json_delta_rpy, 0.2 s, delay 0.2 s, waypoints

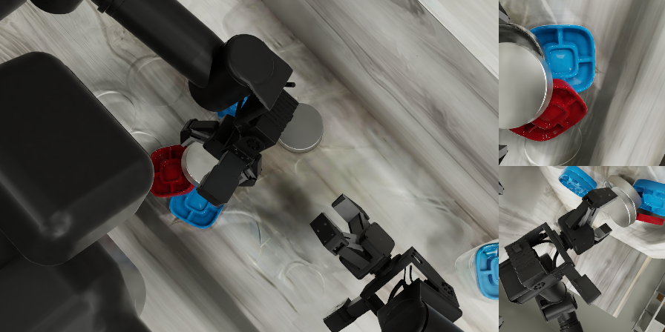R 301 -167 197, -1 100 -1, -50 0 87, 107. L 229 15 47, -44 20 -87, -20 93 31, 107. Camera 145 -180 1201, 11 12 -99, 74 -68 0

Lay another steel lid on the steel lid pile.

{"right": {"position": {"x": -0.1, "y": 0.2, "z": 0.1}, "rotation": {"roll": 0.0, "pitch": -0.1, "yaw": 0.0}}, "left": {"position": {"x": -5.9, "y": 2.6, "z": -8.7}, "rotation": {"roll": 0.0, "pitch": 0.2, "yaw": -0.1}, "grip": 0.70}}
